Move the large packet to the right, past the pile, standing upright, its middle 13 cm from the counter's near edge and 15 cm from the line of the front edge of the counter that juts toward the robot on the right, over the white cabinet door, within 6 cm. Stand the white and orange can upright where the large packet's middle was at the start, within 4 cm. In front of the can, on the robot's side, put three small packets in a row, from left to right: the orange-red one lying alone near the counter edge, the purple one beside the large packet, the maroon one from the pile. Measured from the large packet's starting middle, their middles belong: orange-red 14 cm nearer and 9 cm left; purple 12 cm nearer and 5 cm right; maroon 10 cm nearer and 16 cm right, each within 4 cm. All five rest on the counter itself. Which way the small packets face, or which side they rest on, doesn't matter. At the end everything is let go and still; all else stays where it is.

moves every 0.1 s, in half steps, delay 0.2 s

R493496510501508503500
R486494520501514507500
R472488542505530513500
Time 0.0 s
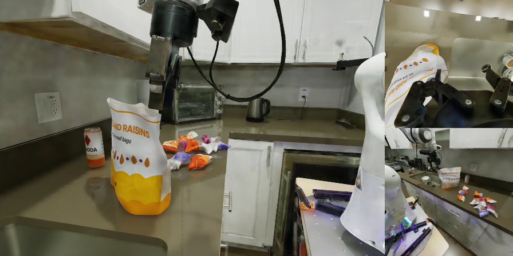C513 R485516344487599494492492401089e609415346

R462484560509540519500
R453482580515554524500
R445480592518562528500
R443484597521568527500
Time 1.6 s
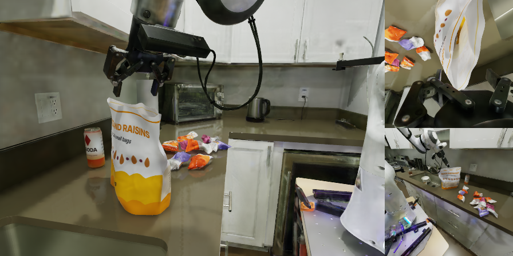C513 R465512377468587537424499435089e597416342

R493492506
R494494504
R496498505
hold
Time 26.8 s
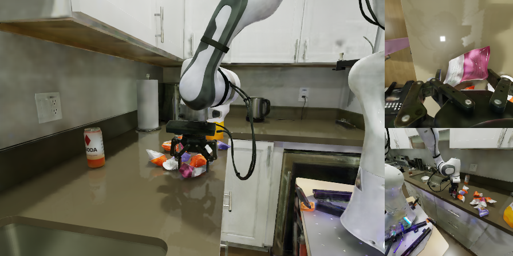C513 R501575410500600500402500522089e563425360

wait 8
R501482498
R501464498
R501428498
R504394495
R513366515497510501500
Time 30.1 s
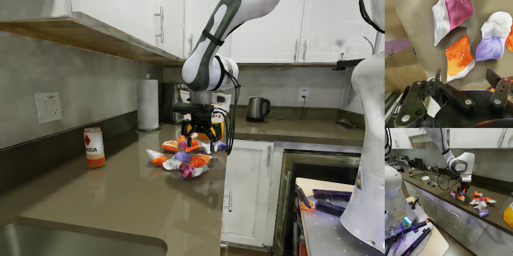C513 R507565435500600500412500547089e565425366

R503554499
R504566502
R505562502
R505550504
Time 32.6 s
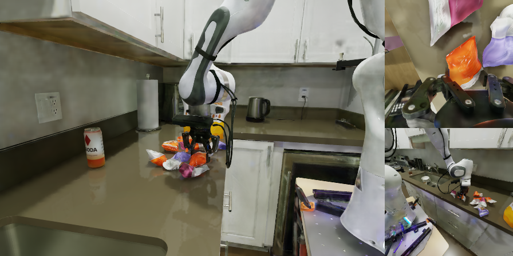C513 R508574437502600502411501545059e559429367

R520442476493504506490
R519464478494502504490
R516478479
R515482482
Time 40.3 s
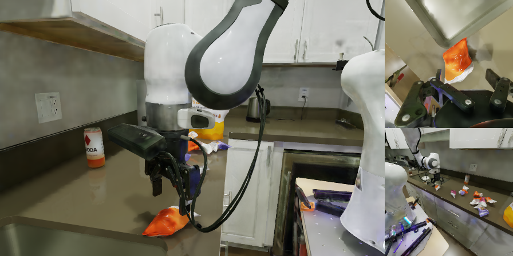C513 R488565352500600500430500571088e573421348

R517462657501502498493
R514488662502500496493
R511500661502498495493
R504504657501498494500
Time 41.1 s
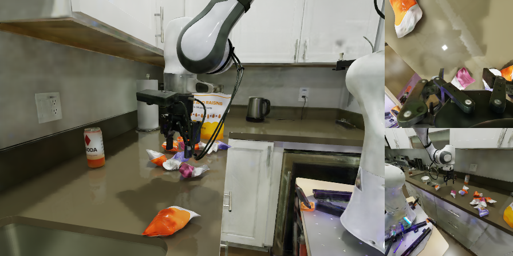C513 R489554397497600500432498573079e578419358

R492510648499500493494
R492510635499498493500
R492520606499498493500
R491532579499498493500
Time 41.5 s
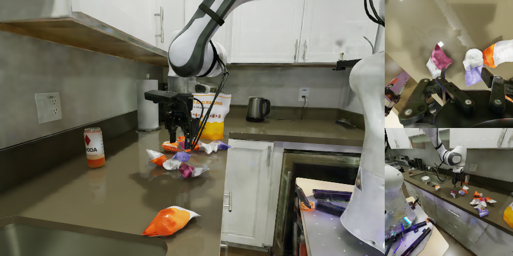C513 R489556420497600500432498573072e570423362

R493534545499498493500
R493532521498498495500
R493520506
R493508501
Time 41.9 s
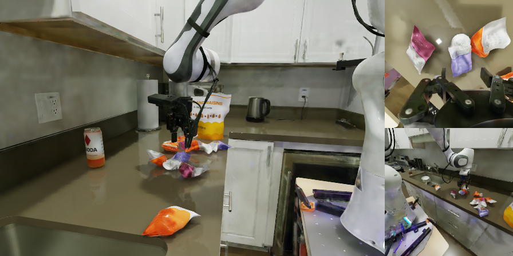C513 R489560432499600501432499573072e562427365

R492498503
R494494504
R495494502
R497496501
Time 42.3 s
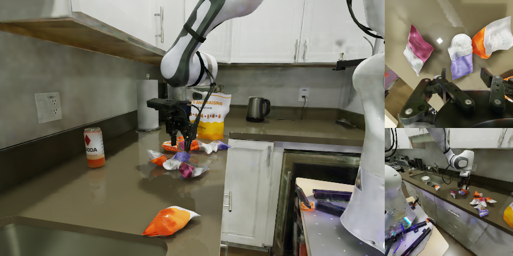C513 R489562432500600500431499573072e560429366

hold
hold
hold
hold
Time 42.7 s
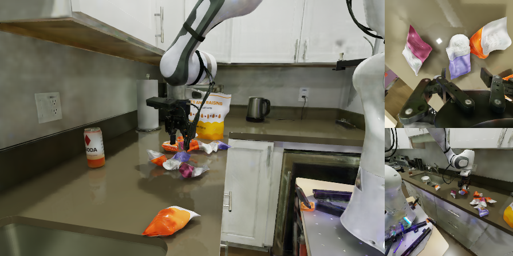C513 R488561433499600500431499573072e560429366

hold
hold
hold
R501522498500502500500
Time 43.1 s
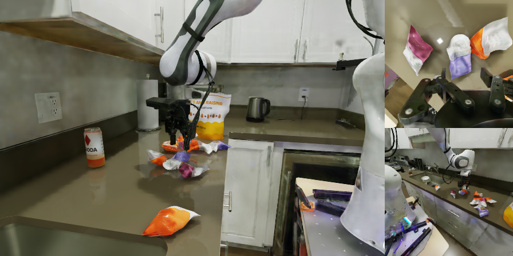C513 R488562433500600500431500573072e559429366

R500546496
R502568496
R499580502503502499500
R499572506
R498558510
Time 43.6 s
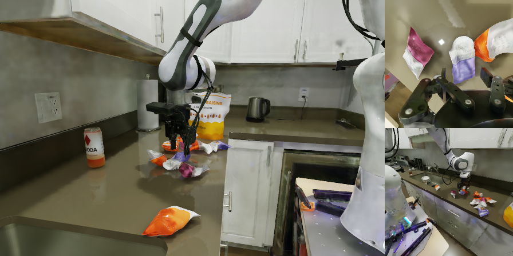C513 R489567431500600498432502573072e557431366

R493534510505500502500
R492516512505500504500
R491504509505500504460
R494498508505500504460
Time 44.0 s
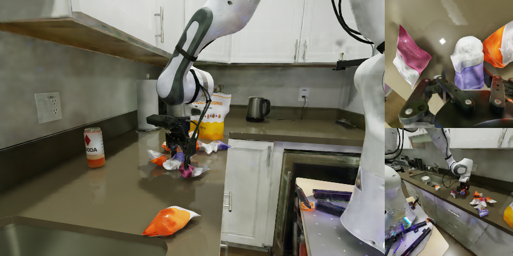C513 R489576431502600498432503574072e551435368

R494498508505500504460
R495498506505500504460
R497498507505500504460
R500500504504500502460
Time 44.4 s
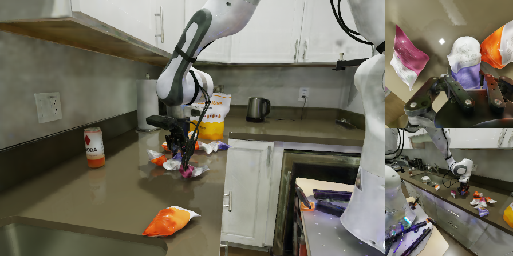C513 R489576431501600498432502574046e551435368

R504502502502500501460
R505502498500500500460
R505500498500500500460
R505500498
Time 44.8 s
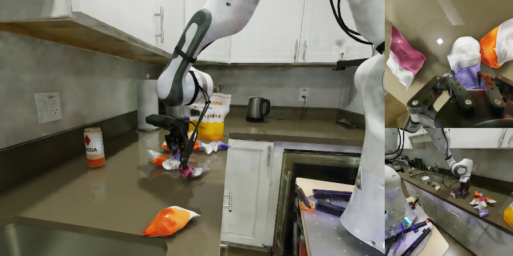C513 R488576432500600500432500574041e551435368

R503500497
R503500497
R504500495
R504488495
R506478496
R507456494
R507434494
R510404493
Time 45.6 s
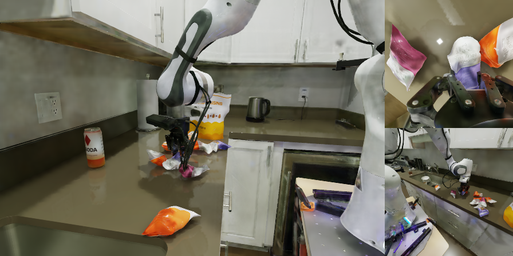C513 R488576432500600500433500574041e552435368

R511384490
R513386486
R512396483
R513428486
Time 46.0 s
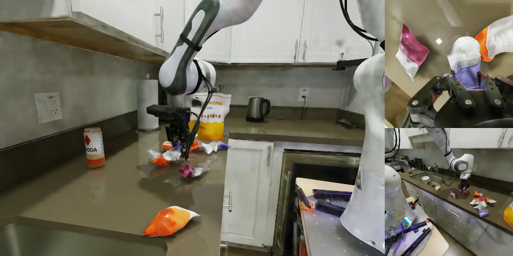C513 R488566433499600500431499573041e557431367

R512458488500504496490
R512478492501504494490
R511488494501504494490
R509490495501504494490
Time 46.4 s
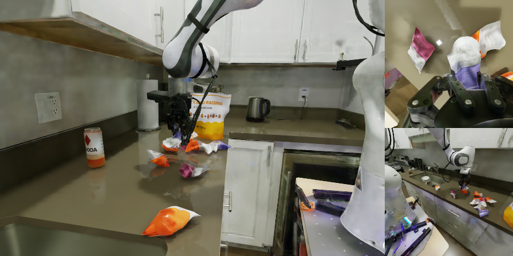C513 R488556432497600499431499572041e564426365

R506488496502504495490
R503486497
R501488498
R500490500
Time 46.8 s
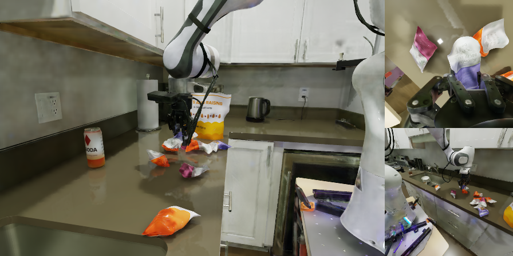C513 R490556431500600500432500573041e564426365

R499494502
hold
hold
hold
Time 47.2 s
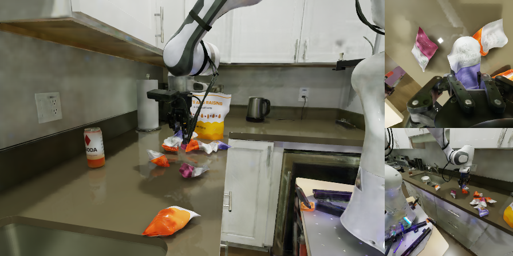C513 R490555431500600500432500574041e565425364

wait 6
R497486501
R497468501
R503456475500490500490
R509448447497480501490
R517458400497462501490
R528472361497448503490
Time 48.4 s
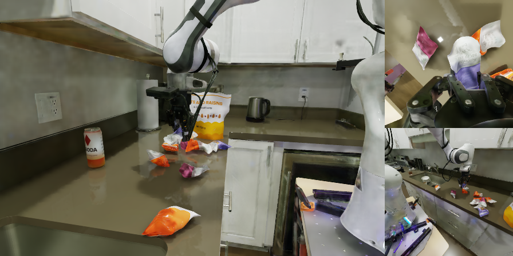C513 R489552430501600501430500572041e567424364

R537484335497436503490
R542492324496430505490
R542510330495430506490
R538530339497430507490
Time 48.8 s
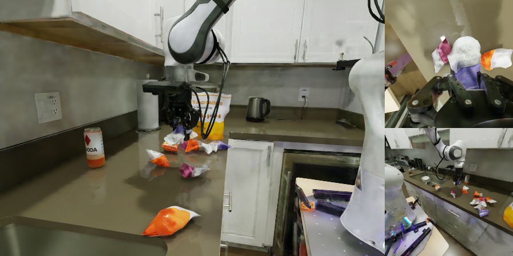C513 R491548413504600501415502553041e576420361

R533564374497444507490
R526590409497456507490
R519604449499472506490
R510606478498484505490
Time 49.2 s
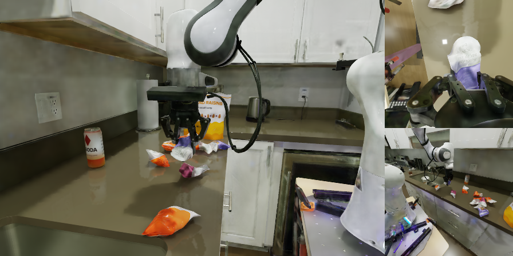C513 R495552390503600501403503524041e584417358

R502598495498492504490
R495586502
R494570504
R491556505
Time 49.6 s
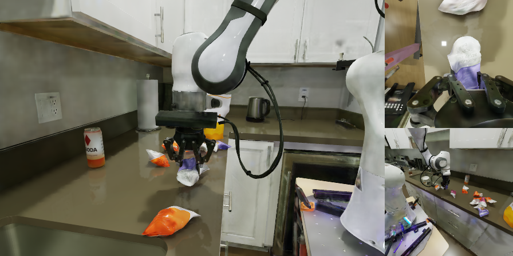C513 R498566385502600500401502516041e577419357

R491540505
R490528507
R490518508
R490512508
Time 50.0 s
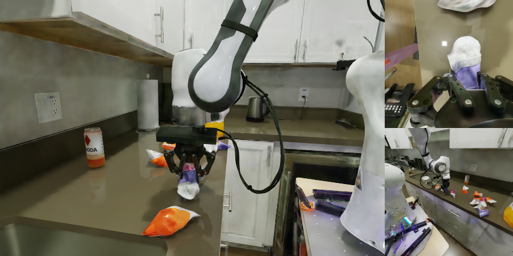C513 R499573384502600500401502516041e570422355

R490508508500498504531
R490508508500498504531
R491508509500498504531
R494508508498500504524
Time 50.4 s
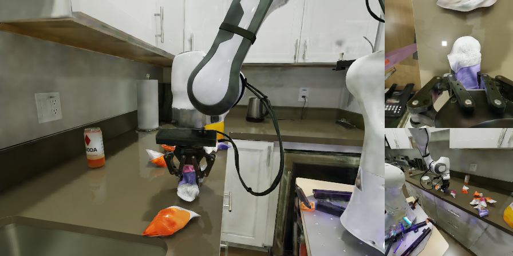C513 R498574384502600500401502515044e569422355

R498506505499500502515
R498504504500500500506
hold
hold
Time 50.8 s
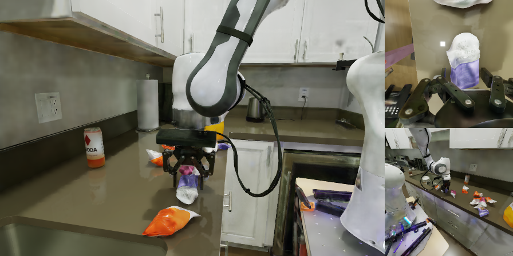C513 R498575385500600500401500515072e568423355

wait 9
R501480498
R501462498
R501426498
R505394498
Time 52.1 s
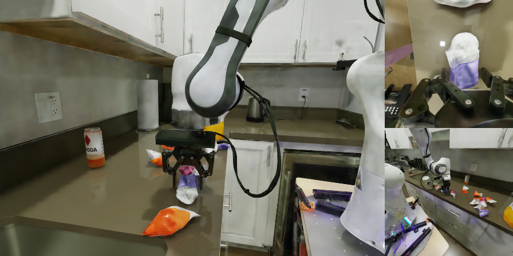C513 R497575385500600500401500515072e568423356

R486366507500490504500
R466350517501478512500
R433380536507460519500
R410418554512442523500
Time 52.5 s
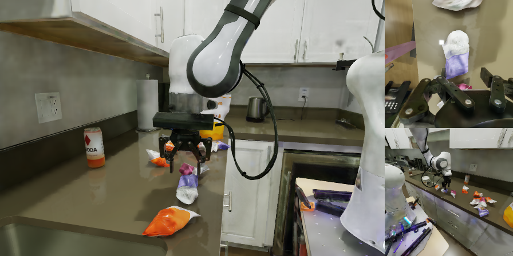C513 R494563387499600501401499511072e576420357

R395456567519432522506
R380482575524428524506
R372496580529428524508
R364502583532428521500
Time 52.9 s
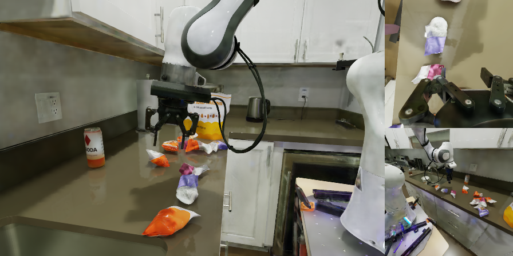C513 R480547393485599504402485484075e582418358

R361502584537430519505
R356500582539430520500
R354498581542430519500
R355496584545432518500
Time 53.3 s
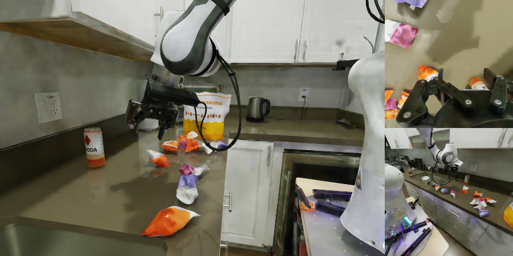C513 R462545405469594511418479447082e570422358

R363496579544438515500
R373496572542444514500
R391498561534454511505
R407498550531462510505
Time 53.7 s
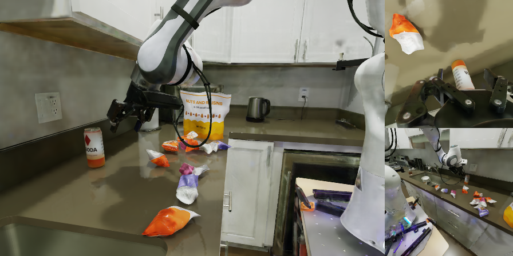C513 R443543416456588518442487419083e559428362

R430498539523474508505
R446498526517480506500
R465498515512486503500
R478498510507490503500
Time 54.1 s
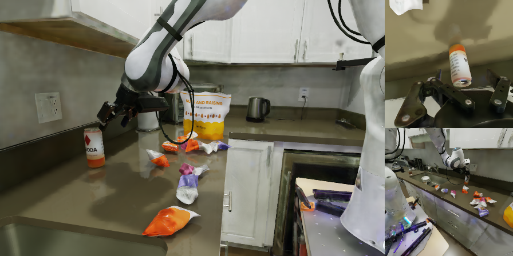C513 R431543423448583522457497410088e552434368

R486498507505494502500
R490498507505496502500
R490498507505496502500
R491500505504496502500
